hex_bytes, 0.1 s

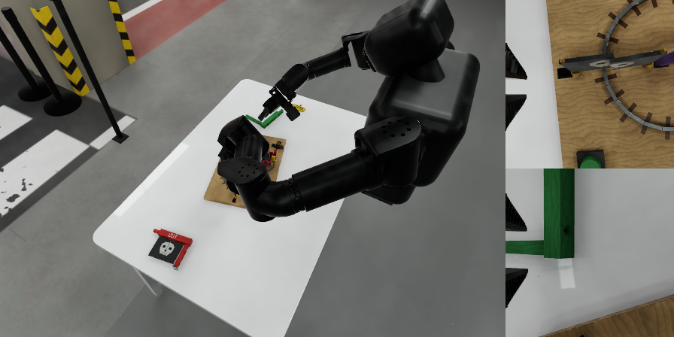R 51 1026 1161, -35 89 29, -64 0 -77, 33. L -62 953 671, 1 100 1, 94 0 -35, 13. Camera 1082, 0 78 63, 100 0 0

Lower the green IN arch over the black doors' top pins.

805801807800800800AE2800800800800800800E04
